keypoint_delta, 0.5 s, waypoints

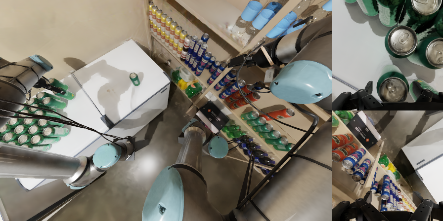R 342 347 316, -3 89 46, -100 0 -6, 88. L -796 670 329, 0 100 0, -94 0 33, 87. Camera 768, 3 96 27, 100 -3 0

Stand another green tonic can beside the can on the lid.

L499508497539500490465500514
